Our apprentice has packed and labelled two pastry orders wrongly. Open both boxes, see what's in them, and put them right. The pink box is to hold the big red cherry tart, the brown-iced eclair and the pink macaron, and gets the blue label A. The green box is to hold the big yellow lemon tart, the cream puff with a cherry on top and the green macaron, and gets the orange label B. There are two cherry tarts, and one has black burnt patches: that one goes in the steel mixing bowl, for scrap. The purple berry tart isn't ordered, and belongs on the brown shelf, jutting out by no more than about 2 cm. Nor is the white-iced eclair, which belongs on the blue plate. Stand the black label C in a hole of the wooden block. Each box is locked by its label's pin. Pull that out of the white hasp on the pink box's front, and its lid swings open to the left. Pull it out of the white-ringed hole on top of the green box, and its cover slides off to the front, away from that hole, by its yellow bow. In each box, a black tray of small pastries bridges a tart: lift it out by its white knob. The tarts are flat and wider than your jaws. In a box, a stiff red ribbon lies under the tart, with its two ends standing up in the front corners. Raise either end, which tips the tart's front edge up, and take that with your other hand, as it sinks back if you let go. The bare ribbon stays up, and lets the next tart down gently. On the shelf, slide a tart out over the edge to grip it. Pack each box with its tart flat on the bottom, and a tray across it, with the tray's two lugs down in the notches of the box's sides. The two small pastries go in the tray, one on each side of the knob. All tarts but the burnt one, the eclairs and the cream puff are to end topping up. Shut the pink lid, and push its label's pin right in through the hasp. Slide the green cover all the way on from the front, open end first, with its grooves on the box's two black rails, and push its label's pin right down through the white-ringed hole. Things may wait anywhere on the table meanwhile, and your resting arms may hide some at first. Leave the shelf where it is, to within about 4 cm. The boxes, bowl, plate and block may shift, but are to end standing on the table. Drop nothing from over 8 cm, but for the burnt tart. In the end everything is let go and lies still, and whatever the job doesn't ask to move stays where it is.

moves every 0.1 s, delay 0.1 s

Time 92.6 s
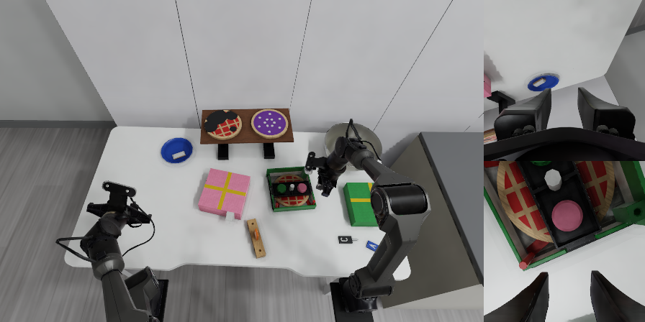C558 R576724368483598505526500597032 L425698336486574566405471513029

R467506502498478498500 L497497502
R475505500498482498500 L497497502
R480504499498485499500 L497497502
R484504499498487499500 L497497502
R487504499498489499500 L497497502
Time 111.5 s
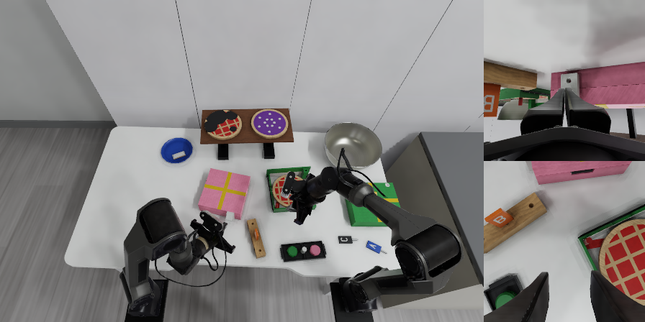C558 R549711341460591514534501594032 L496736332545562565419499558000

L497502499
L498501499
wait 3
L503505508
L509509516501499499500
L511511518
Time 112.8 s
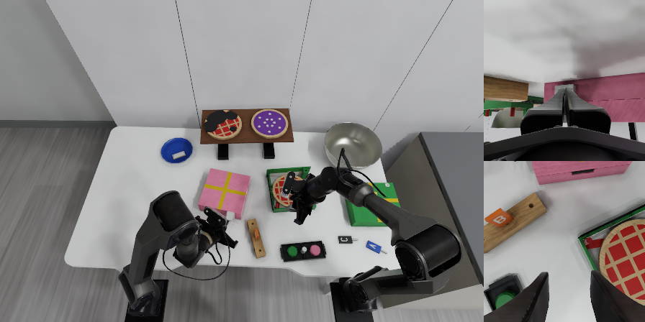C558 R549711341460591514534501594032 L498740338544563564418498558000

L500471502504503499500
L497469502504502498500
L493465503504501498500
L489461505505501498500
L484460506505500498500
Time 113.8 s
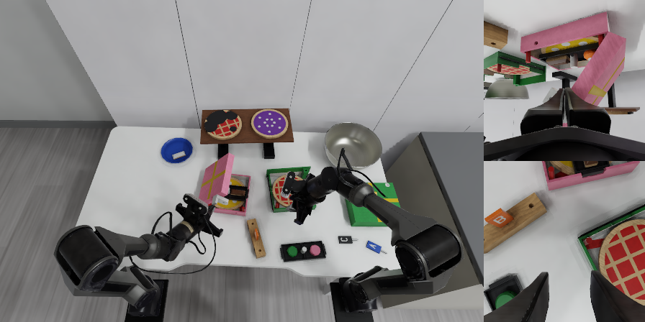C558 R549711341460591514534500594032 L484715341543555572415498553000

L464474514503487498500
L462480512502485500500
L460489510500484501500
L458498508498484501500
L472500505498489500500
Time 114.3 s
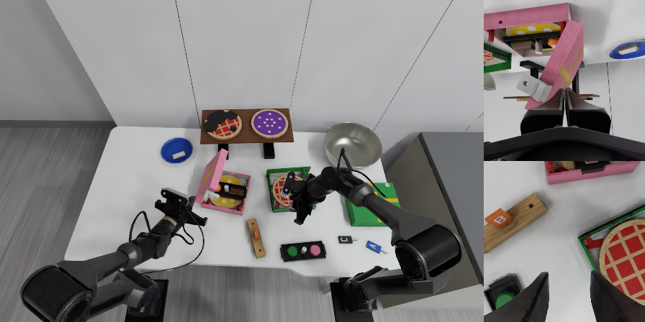C558 R549711341460591514534500594032 L468709346526554580406497533000

L476504505499490500500
L477506506499491500500
L476506507500490500500
L479506506500492499500
L484506505500494500500
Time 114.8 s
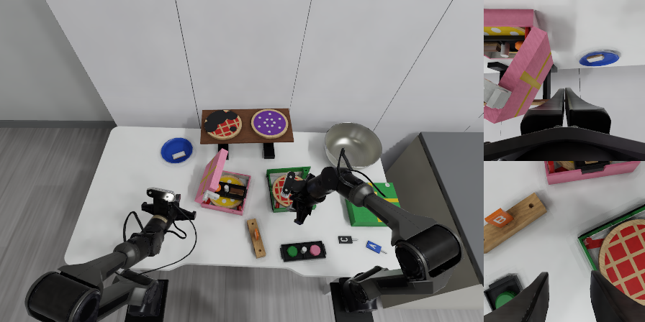C558 R549711341460591514534500594032 L457712348514555582402498518000

L488505504500495500500
L492503503500497500500
L493503503500497500500
L492503502500496499500
L493504502500497500500
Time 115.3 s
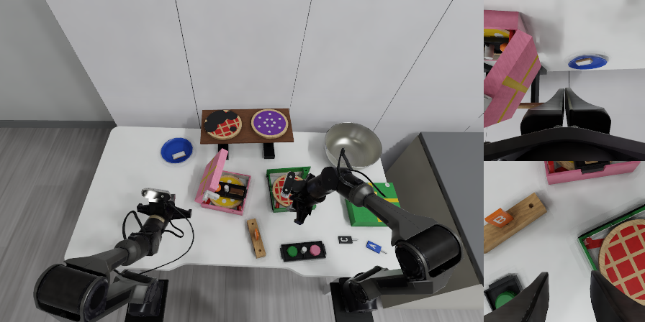C558 R549711341460591514534500594032 L453714349510555583401498513000

L494502502
L499503500
L502503499499501500500
L502502499
L502501500
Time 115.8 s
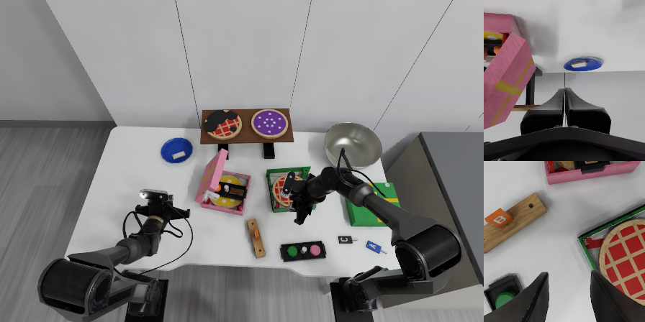C558 R549711341460591514534500594032 L452715349508556583401498512000

hold
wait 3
R486501507500499502500 L500495493
R473503514500499503500 L499488485
R463505518499499504500 L498483479501500500500
R471505513499501504500 L498489484
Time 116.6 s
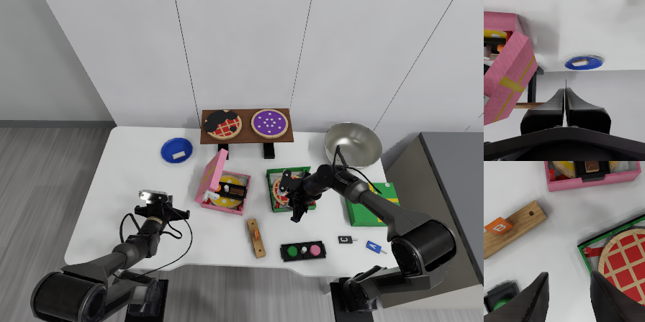C558 R543711343459590513532501595032 L452711346509555583401498512000

R470505515500502505500 L485490487498496501500
R466505517501502505500 L473487488496492501500
R459506521501502506500 L465483488495490502500
R470505516501502505500 L477486492496493501500
R470505516501502505500 L477487492496493501500
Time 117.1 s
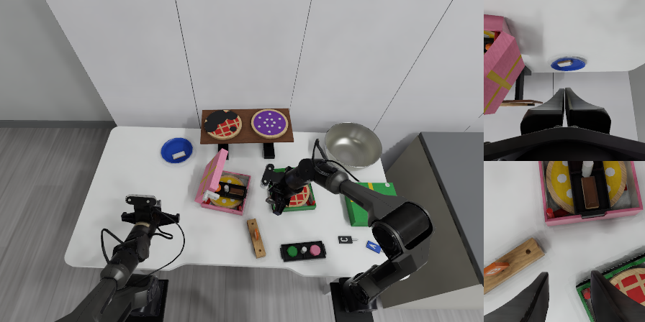C558 R530713350453587514532502595032 L442707340499560580400496501000

R466505517501502505500 L474486491495492501500
R459506521502502506500 L468485489493491502500
R470505515501502505500 L479488492495495502500
R470505515502503505500 L480489491495495500500
R466504517502503506500 L477488490494493498500
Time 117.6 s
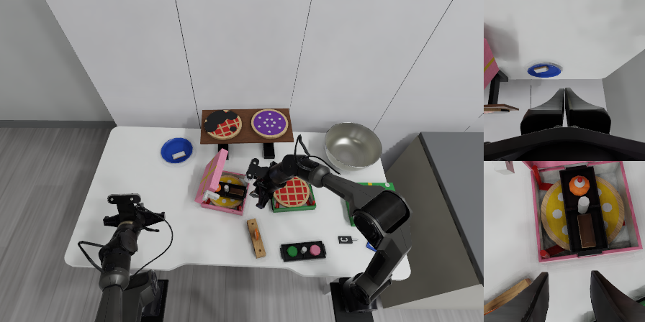C558 R517714356449584516532502595032 L430704336488568573401494489000

R459504521503504507500 L472487488492491498500
R470504516502503506500 L482489492495494499500
R470502515502503506500 L481489491495494497500
R466501516503503507500 L475489488494492496500
R461500518504504508500 L471486486494491496500
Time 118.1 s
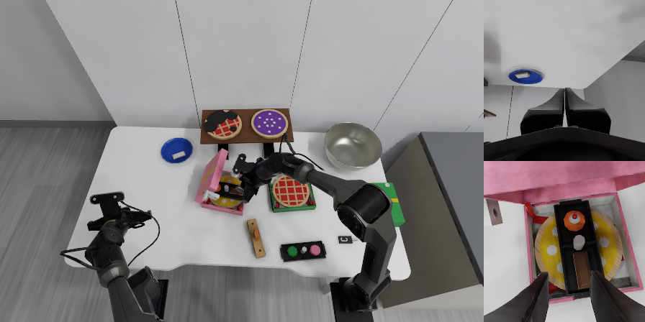C558 R503715362443579520534501594032 L419700330481575563403496476000

R464496514503503507500 L484492491496495496500
R470492509502501505500 L497499495497499496500
R472488507502501505500 L503501499
R473487506502500505500 L502499501
R469488507502501505500 L501497502
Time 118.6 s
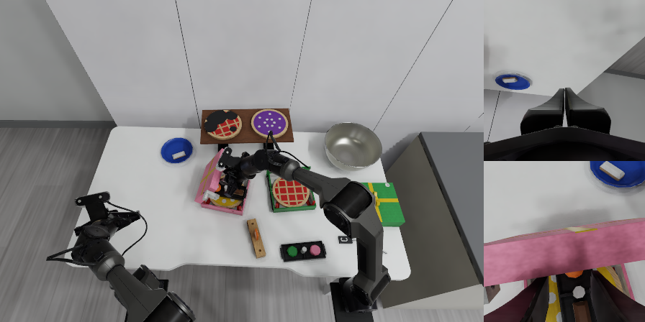C558 R491710366437574524535500594032 L417700328482578559404498473000

R465488510503501506500 L501497502
R461491510503501507500 L501497503
R459494510503501507500 L501497503
R457498510502502508500 L501496502
R457501509502502509500 L500496502
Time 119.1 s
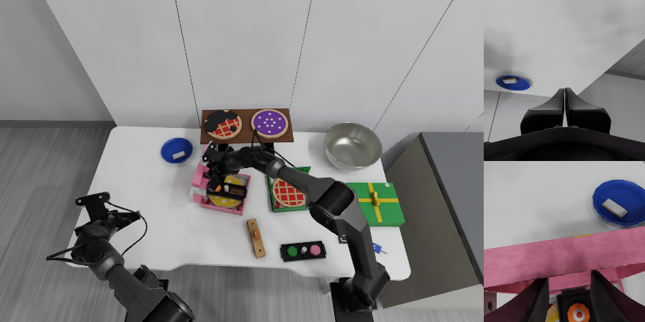C558 R475708370431567526535500594032 L417700328482578559404498473000

R470502507502502507500 L501496502
R474505507502502506500 L501496503
R475505507501502506500 L501496503
R475506507501502506500 L501496502
R481505505501502505500 L500496502
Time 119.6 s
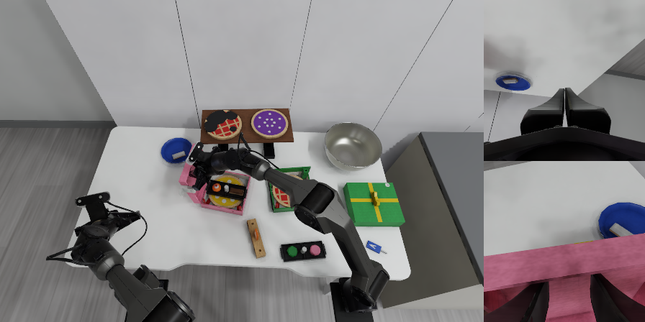C558 R465710372427563527535500594032 L417700328482578559404498473000

R484504505501501504500 L500496502
R486504504502501504500 L501496503
R487504504502501503500 L501496503
R489504503502501503500 L501496503
R489504503501501503500 L501496502
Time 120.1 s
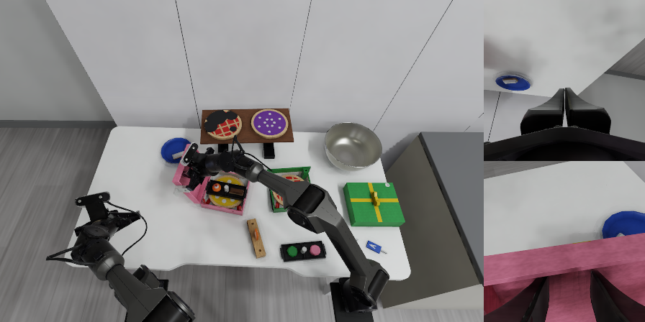C558 R461712373425560528536500593032 L417700328482578559404498473000

R490504504502501503500 L500496502
R489504504501501503500 L500496502
R491503503501501503500 L501496502
R494502502 L501496503
R496500502500502502500 L501496503
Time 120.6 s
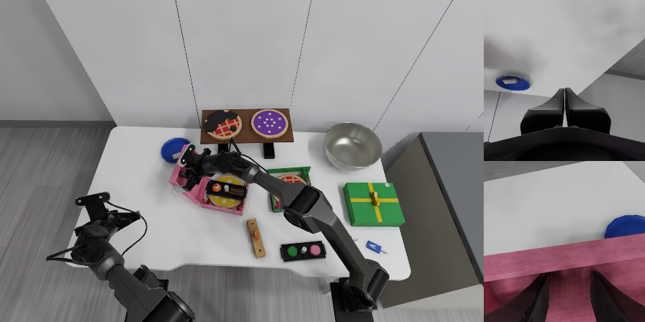C558 R458713373424559529536500593032 L417700328482578559404498473000

R497500502 L501496503
R497501502 L501496502
R497501502 L501496502
R497501502 L500496502
R497501502 L501496502
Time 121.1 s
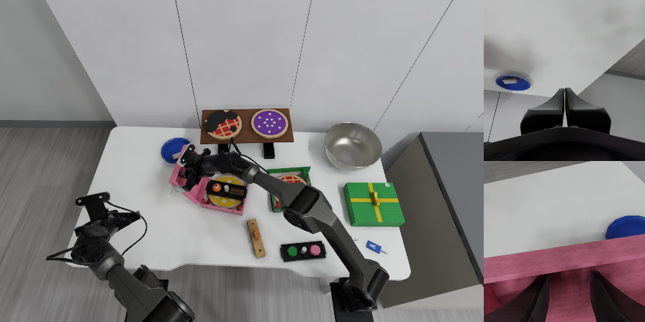C558 R458713373424559529536501593032 L417700328482578559404498473000

R498501502 L501496503
R498501502 L501496503
R498501502 L501496502
R499502502 L501496502
R499502502 L501496502
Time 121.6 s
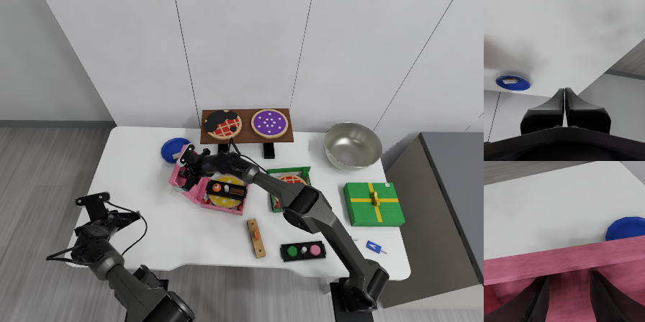C558 R458713373424558529536501593032 L417700328482578559404498473000

R499501502 L501496502
R499501502 L501496502
R499501502 L501496503
R499501502 L501496503
R499501501 L500496502
L501496502
L501496502
L501496503
L501496502
R514496499 L500496502
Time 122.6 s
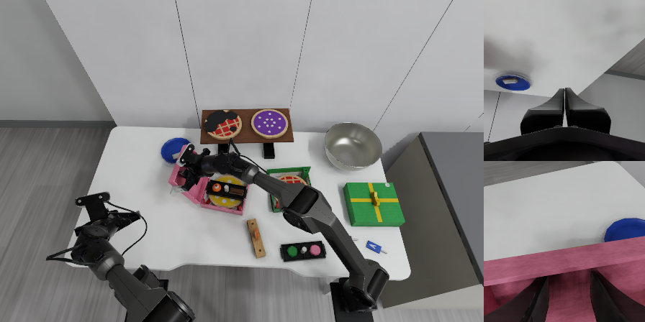C558 R458713373424558530537501593032 L417700328482578559404498473000

R528491498 L500496502
R532486497501499500500 L501496502
R536488498501497497500 L501496503
R540495497499495493500 L501496503
R533500495498495493500 L501496503
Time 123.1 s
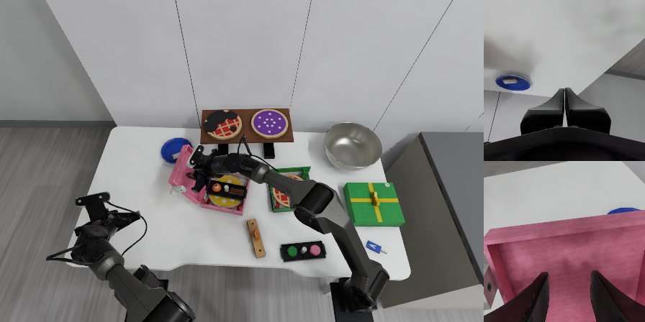C558 R470711371426561527534499594032 L417700328482578559404498473000

R532512494495493489500 L501496502
R534520495493492484500 L501496502
R529518496494493486500 L501496502
R532519497493495484500 L501496503
R534521497493495482500 L501496502
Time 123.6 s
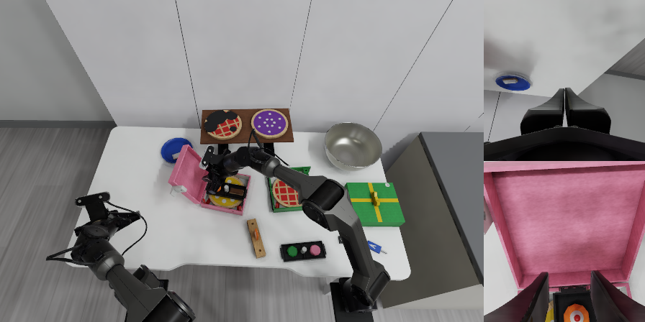C558 R480716370435574518526500597032 L417700328482578559404498473000

R527517497494497485500 L501496502
R529518497495497484500 L501496502
R528518497495498485500 L501496502
R528518497495498485500 L501496502
R525517497495499486500 L500496502
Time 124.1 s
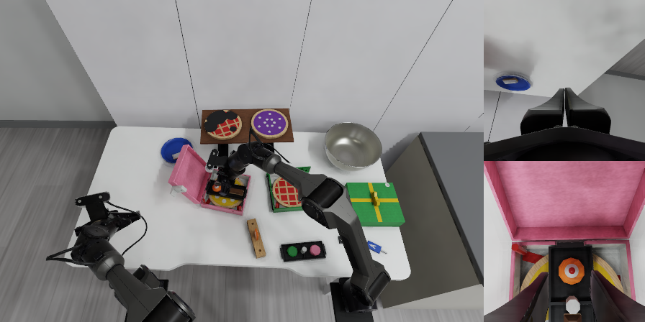C558 R492724369453588510521500598032 L417700328482578559404499473000

R521515497495499487500 L500497502
R518512496496499489500 L500498502
R515510496496500491500 L500499501
R513508496497500492500
R511508496497500493500
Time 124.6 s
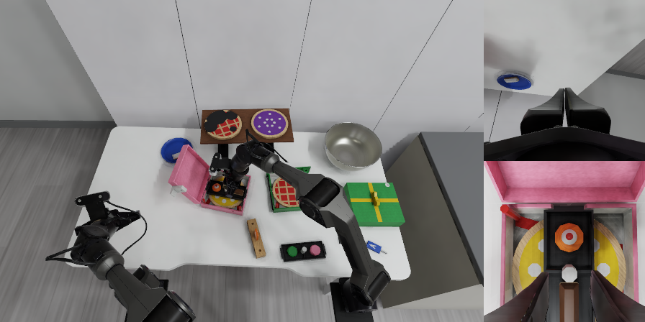C558 R497727368463593508520500598032 L417700328483578560404499474000

R511507496497499494500
R506504498498500497500
R501501499
hold
R502501498
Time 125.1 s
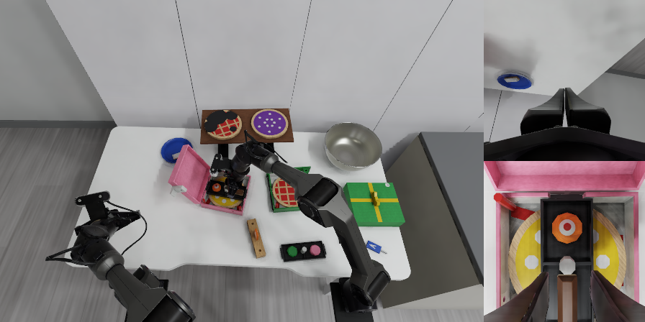C558 R498728369466594508521499598032 L417700329483578560404499474000

R503502497
R503502497
R503502496
R503502496
R503502496
R503501496
R503501496
R503502496
R503502496
R503501496
R503501496
R499509496498499500500
R496515496
R496517497
R495517497
R495514497
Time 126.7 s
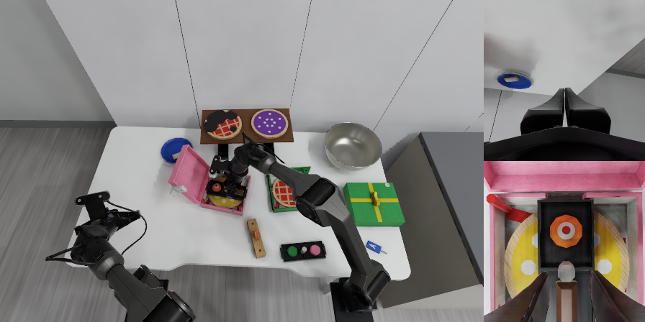C558 R497733369467594507521500598032 L417700329483578560404499474000

R495510498
R495508498
R495507499
R495507500
R496505500
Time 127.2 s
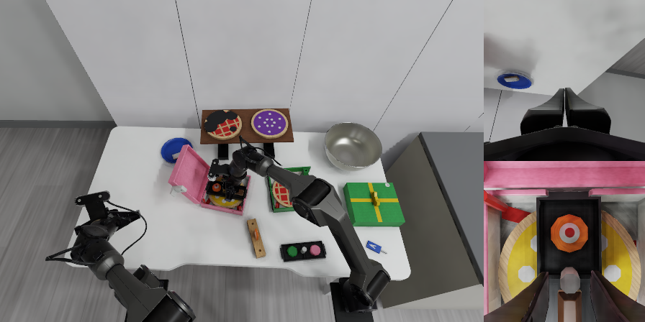C558 R496737369467594507521500598032 L417700329483578560404499474000

R498502500
R499500500499500500500
R499499500499501500469
R500500499499501500469
R501500498499500500484
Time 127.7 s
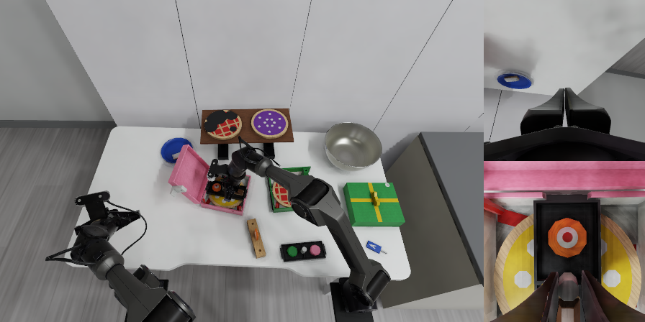C558 R495737369467594507521500598014 L417700329483578560404499474000

R501501499499500500487
R501501499499500500487
R501501499499500500487
R501501499
hold
R501500499
R501501498
R501501499
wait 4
R501501498
hold
R501501498
R501500498
R501490497
R502480496
R502471496
R502462497
R500472499
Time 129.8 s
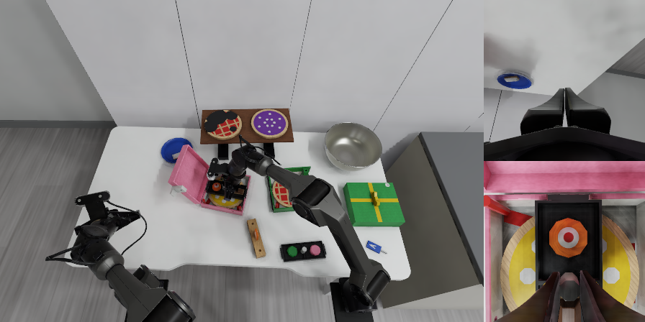C558 R495732368467594506521501598014 L417700329483578560404499474000

R500485502
R500495503
R500497503
R500497502
R500497502
